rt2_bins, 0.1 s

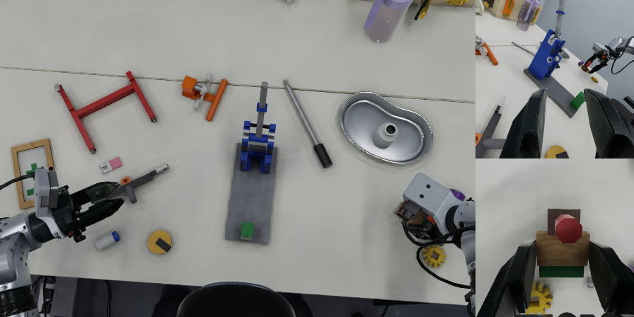R 246 -298 39, 21 32 -92, 83 -56 -1, 42. L 238 200 139, 46 -89 -2, -76 -41 51, 33. Camera 68 2 925, 29 1 -96, 5 -100 0

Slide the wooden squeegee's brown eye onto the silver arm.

0 128 128 128 128 128 128 255 128 128 128 128 128 128 151
